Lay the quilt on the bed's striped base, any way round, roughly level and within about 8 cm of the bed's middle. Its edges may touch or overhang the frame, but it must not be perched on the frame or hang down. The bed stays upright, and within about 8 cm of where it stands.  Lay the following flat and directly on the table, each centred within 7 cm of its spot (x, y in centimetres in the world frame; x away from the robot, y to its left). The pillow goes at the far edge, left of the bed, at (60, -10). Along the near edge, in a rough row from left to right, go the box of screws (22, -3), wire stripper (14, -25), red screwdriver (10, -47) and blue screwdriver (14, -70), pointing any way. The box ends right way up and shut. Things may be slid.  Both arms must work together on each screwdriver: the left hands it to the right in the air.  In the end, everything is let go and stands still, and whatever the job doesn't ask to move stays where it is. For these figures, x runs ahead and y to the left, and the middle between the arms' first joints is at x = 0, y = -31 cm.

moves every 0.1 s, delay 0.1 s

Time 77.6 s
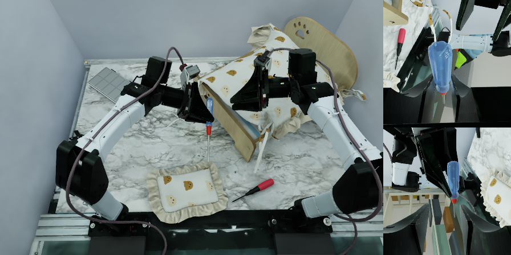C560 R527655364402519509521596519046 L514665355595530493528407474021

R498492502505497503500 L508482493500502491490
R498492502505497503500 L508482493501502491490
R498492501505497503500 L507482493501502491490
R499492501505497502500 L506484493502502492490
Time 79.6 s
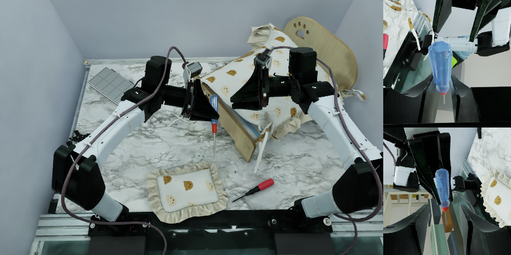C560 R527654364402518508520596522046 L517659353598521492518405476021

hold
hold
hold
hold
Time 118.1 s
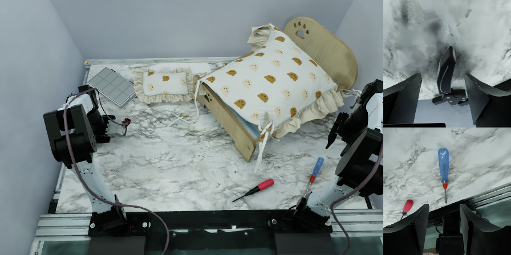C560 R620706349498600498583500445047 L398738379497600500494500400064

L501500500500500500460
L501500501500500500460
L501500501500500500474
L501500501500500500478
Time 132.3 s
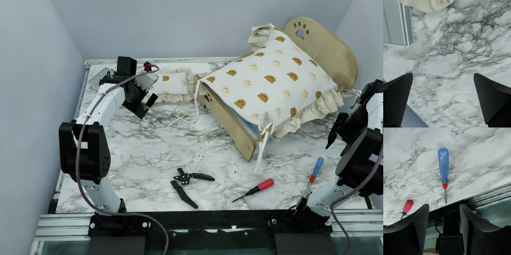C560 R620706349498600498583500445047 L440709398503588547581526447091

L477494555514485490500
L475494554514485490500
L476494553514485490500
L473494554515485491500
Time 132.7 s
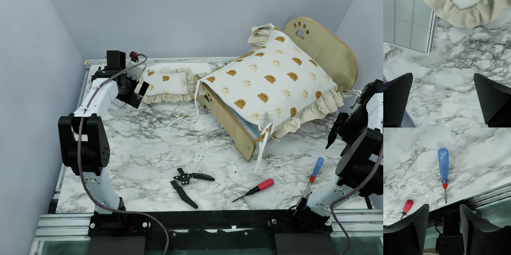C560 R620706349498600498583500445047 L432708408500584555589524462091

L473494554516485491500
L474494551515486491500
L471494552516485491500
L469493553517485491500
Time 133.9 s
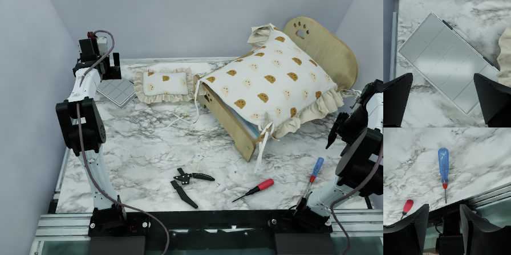C560 R620706349498600498583500445047 L406709440486566574599509511091

L475502542512491496500
L478503540510493498500
L480504542510494499500
L482508533507495499500
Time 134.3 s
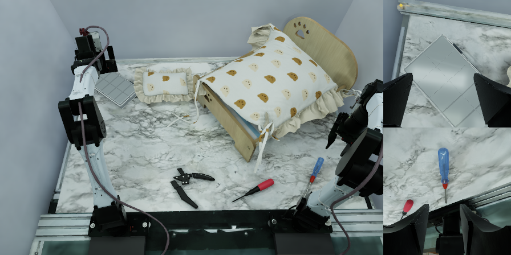C560 R620706349498600498583500445047 L400710450482561578598503520091

L484512525504496499500
L486512521503497500500
L487510520503498500500
L489510517503498500500
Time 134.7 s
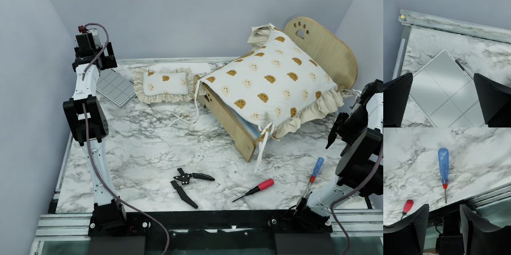C560 R620706349498600498583500445047 L398712457481558579597501523091

L490510515
L490509513
L490509513
L490509514
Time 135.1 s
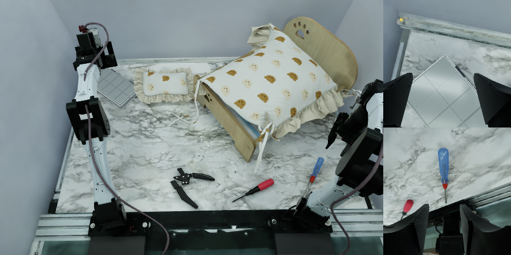C560 R620706349498600498583500445047 L397714460481559579597501523091

L490509513
L490509511
L491509507
L491507506
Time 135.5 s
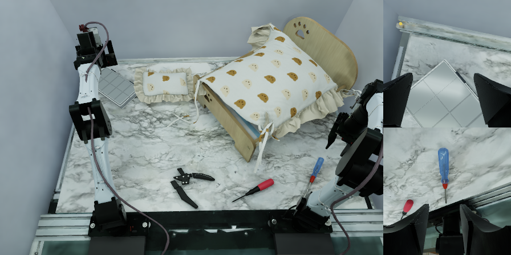C560 R620706349498600498583500445047 L397715462481558579597501523091

L491505506
L491503507503499501500
L491504507503499501500
L491504507503499501500
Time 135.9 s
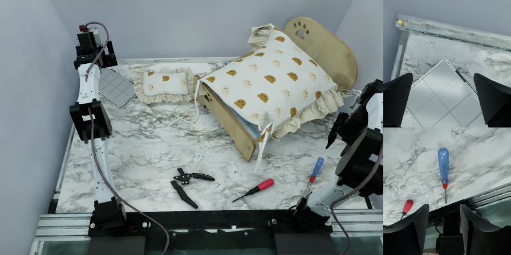C560 R620706349498600498583500445047 L397715461481559578597501523091

L491505507503499501500
L491505507503499501500
L491505507503499501500
L491505507503499501500
L491505507503499501500
L491505507504499501500
L491505507504499501500
L492504507504499501500
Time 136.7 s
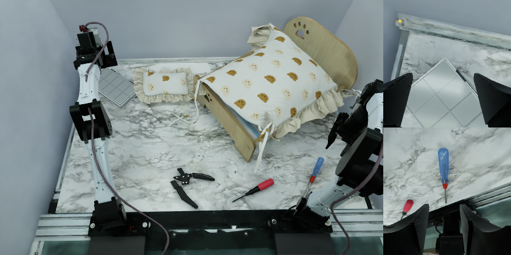C560 R620706349498600498583500445047 L397715461481559578597501523091

L493503507503500501500
L495502507503500501500
L495502507503500501500
L495503505
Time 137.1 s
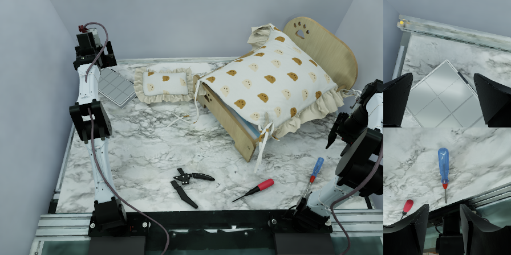C560 R620706349498600498583500445047 L396716462480559579597501524091

L495502505
L495502505
L496502505
L495502505
L495502505
L495502505
L495510505
L495518505
L495530505
L495534504
L495523508505500502500
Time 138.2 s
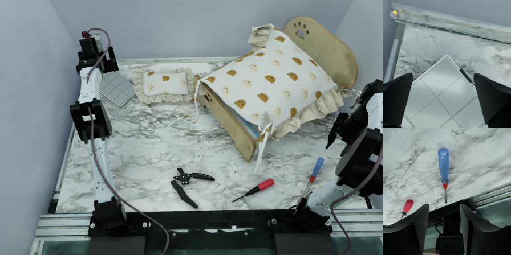C560 R620706349498600498583500445047 L396725461481562576597501524091

L495517509506500501500
L498521503502500500500
L499528499500500500500
L501528492495500499500
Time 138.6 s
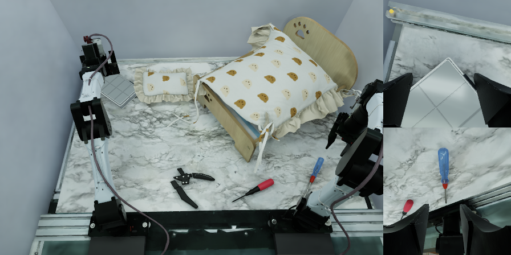C560 R620706349498600498583500445047 L395729463479557579597502524091

L504527484491500497500
L507525472484500496500
L510526463479500494500
L514525451474499493500
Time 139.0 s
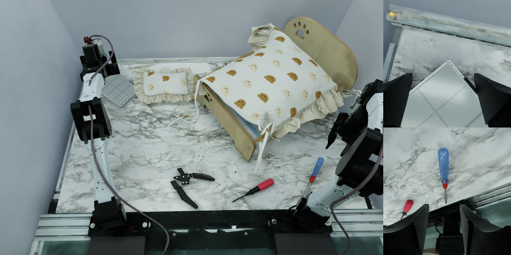C560 R620706349498600498583500445047 L395730463479557580597501524091

L517525442469499492500
L520525435466499491500
L522524430465500491500
L520523439470500492500
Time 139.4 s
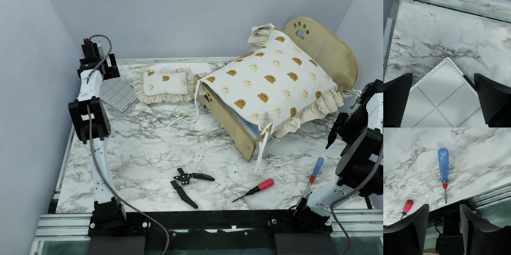C560 R620706349498600498583500445047 L397730454481570569597501526091

L521522436470500492500
L522521434470500492500
L522519436471500492500
L524519432471500492500
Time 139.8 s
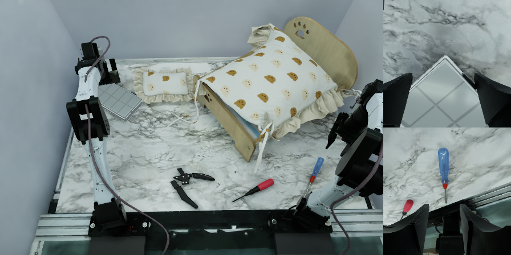C560 R620706349498600498583500445047 L400731442484582555596501527092

L526518430472501492500
L526517432475501493500
L527516431476501493500
L527513433478501493500
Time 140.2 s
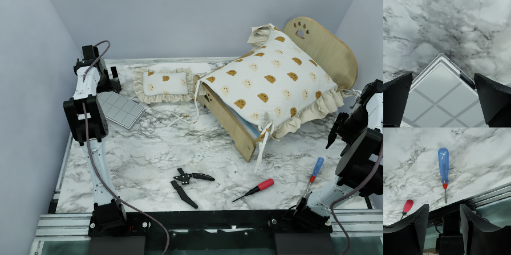C560 R620706349498600498583500445047 L404734426487592538596502528092

L525509442481501494500
L526506442483501495500
L526503443485501495500
L524500447487501495500
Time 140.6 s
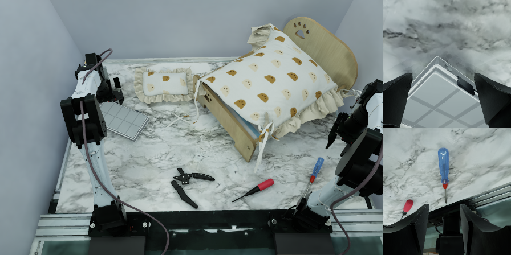C560 R620706349498600498583500445047 L408736414490596527596502529092

L524499448488501496500
L523497451491501496500
L522497454492501496500
L522496452493501496500
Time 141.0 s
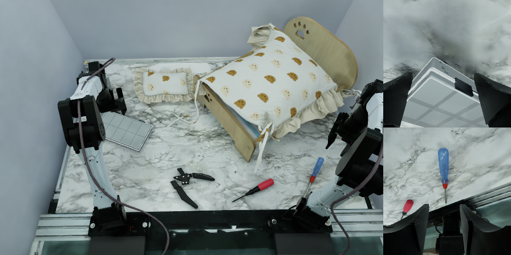C560 R620706349498600498583500445047 L413737398493598516596502529092

L522496454494501497500
L521497457495501497500
L522497455496502497500
L521497456497502498500
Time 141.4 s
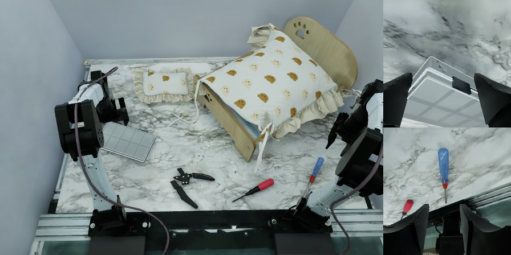C560 R620706349498600498583500445047 L417736387494599512595502530092

L520498458498501498500
L520498457498501498500
L518499462
L517499466
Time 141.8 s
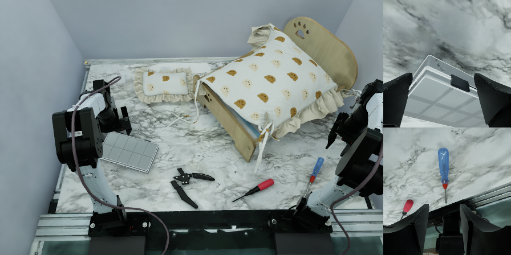C560 R620706349498600498583500445047 L421735374494599512595502530092

L514499472
L513500476
L512501478
L512502478498501499500
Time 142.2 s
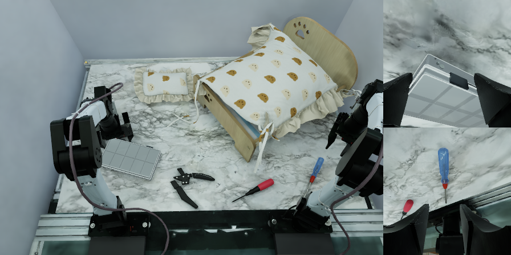C560 R620706349498600498583500445047 L423735369494599514595502530092

L511502478497501498500
L511502478497501498500
L509502481497501498500
L510502481497502498500
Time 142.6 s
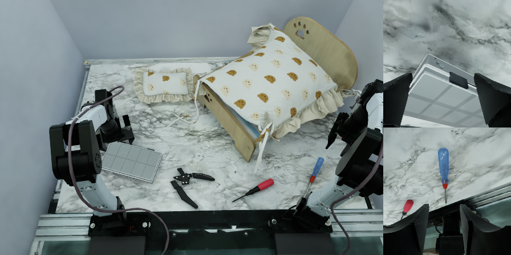C560 R620706349498600498583500445047 L424735366494599515595501531092

L510503480496502498500
L510503481496502498500
L509503482496502498500
L509503484496502498500
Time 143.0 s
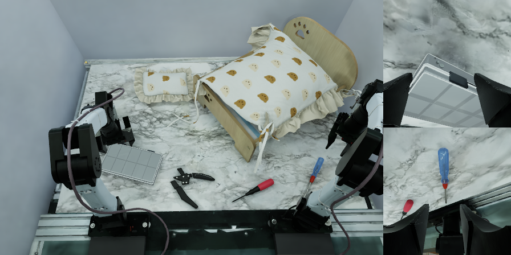C560 R620706349498600498583500445047 L425734364493599516595501531092

L508503485495502498500
L508503486495502498500
L508503486495502498500
L508504486495502498500
L508503486495502498500
L508503486495502498500
L508503486495502498500
L508503486495502498500
L508504486495502498500
L507503486495502498500
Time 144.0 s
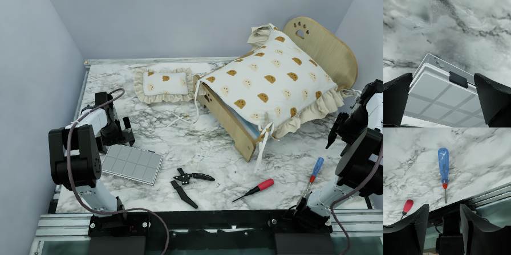C560 R620706349498600498583500445047 L425734364493598516595501531092

L506503487495502498500
L505503489496502498500
L504503490496501498500
L504503490496501498500
L504503490496501498500
L504503490496501498500
L504503490496501498500
L504503490496501498500
L504502491496501499500
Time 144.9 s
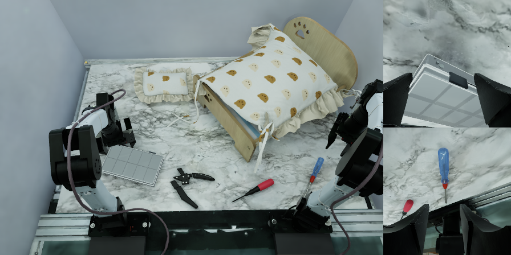C560 R620706349498600498583500445047 L426735363494599515595501531092

L503502493497501499500
L502501495
L502501495
L501501496
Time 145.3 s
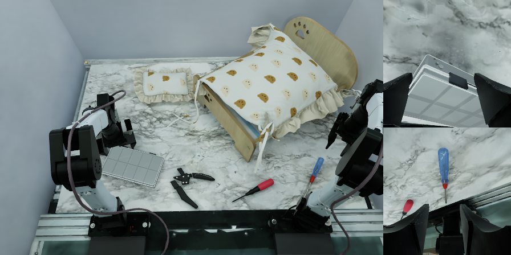C560 R620706349498600498583500445047 L427735362495599514595501531092

L499500504
L497498513
L494487526
L490475540
L490453540
L491437532504501501500
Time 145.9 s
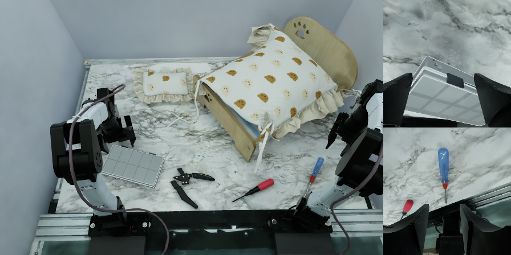C560 R620706349498600498583500445047 L426729369496599510595501530092

L494432514
L496433503
L496441499
L497446499
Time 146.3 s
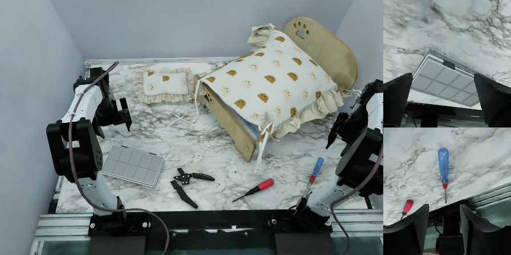C560 R620706349498600498583500445047 L426714372496599510595501530092

L496459501
L496468503503501501500
L495479505504501501500
L495484508505501501500
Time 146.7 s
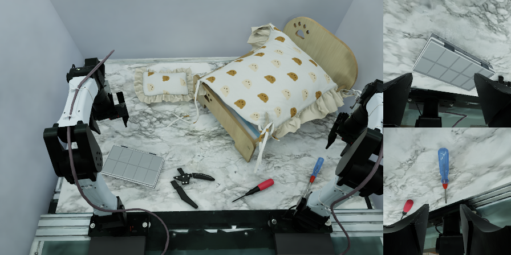C560 R620706349498600498583500445047 L426704370496600507595501530092

L495488511506501501500
L495488513507501502500
L495489515508501502500
L494489515508501502500
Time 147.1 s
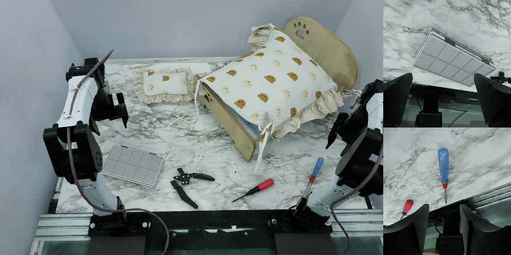C560 R620706349498600498583500445047 L426703368497600505595502530092

L494489516508501502500
L493489516508501502500
L494489516508501502500
L493489516508501502500
L494489516508501502500
L494489516508501502500
L494489516508501502500
L494490516508501502500
L493490516508501502500
L494491514507501502500
L495493512506501502500
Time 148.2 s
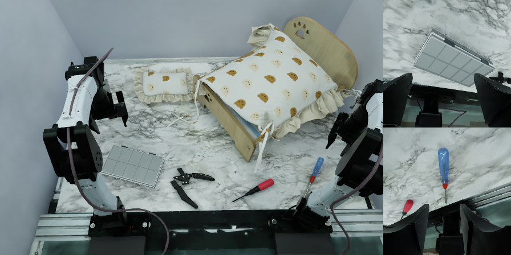C560 R620706349498600498583500445047 L426702369497600506595501530092

L495494512506501502500
L495494512506501502500
L495494512506501502500
L495494512506501501500
L495494512506501502500
L495494511506501501500
L495495510505501501500
L496495509505501501500
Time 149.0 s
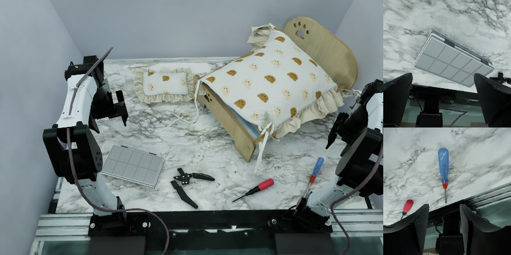C560 R620706349498600498583500445047 L426701370497600507596501530092

L496495509505500501500
L496496509505500501500
L496496509505500501500
L496496508505500501500
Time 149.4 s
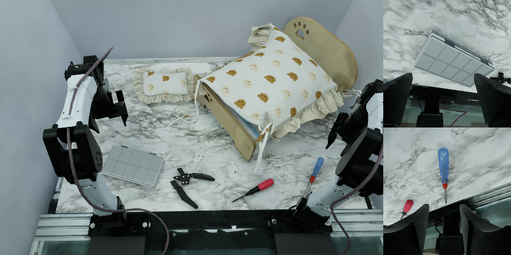C560 R620706349498600498583500445047 L426701370497600507596501529092

L496496508504500501500
L496496508505500501500
L496496508505500501500
L496496509505500501500
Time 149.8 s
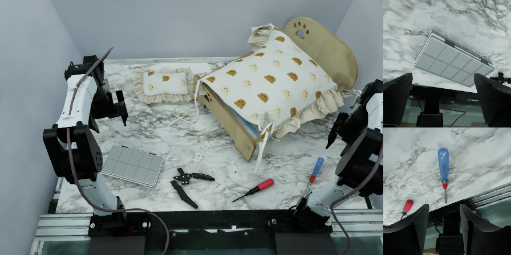C560 R620706349498600498583500445047 L426701370497600507596501529092

L496496508504500501500
L496496508504500501500
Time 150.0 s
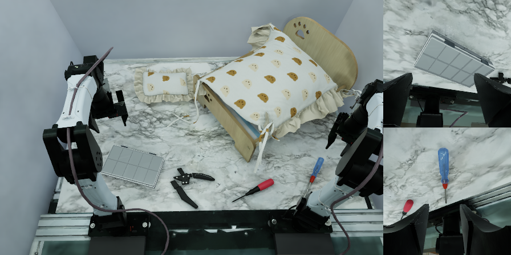C560 R620706349498600498583500445047 L426701370497600507596501529092

done
